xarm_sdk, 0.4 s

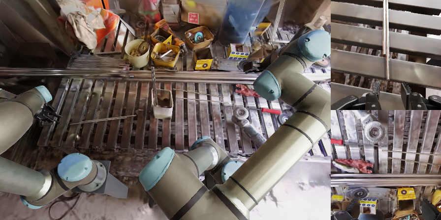R 374 -397 426, 48 0 -88, 0 100 0, 87. L 273 558 80, 8 -46 -88, -98 -18 0, 33. Camera -155 -41 1014, 49 1 -87, 5 -100 1
right.set_servo_cartesian([374.1, -397.4, 426.5, -179.7, 28.9, -179.8])
right.set_gripper_position(843)
left.set_servo_cartesian([273.2, 558.5, 79.9, 179.8, -28.2, -79.3])
left.set_gripper_position(322)

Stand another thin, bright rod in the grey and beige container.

right.set_gripper_position(850)
left.set_servo_cartesian([273.6, 554.0, 70.5, 179.9, -28.4, -78.9])
left.set_gripper_position(327)
